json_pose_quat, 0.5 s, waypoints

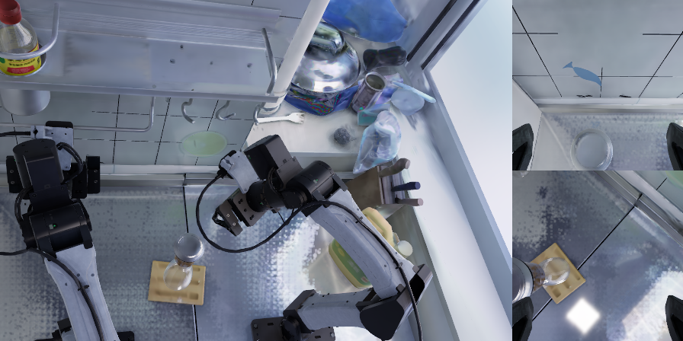R 215 -58 256, 31 31 -90, 67 -74 -3, 98. L 279 274 316, 83 0 -56, 0 -100 1, 98. Camera -228 208 1120, 49 -31 -81, -16 -95 27
{"right": {"position": [0.215, -0.058, 0.256], "rotation": [0.093, -0.910, -0.347, -0.207], "gripper": 0.098}, "left": {"position": [0.279, 0.274, 0.316], "rotation": [0.003, 0.882, 0.004, 0.472], "gripper": 0.098}}

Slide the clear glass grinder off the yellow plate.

{"right": {"position": [0.144, 0.000, 0.235], "rotation": [0.118, -0.850, -0.471, -0.206]}}
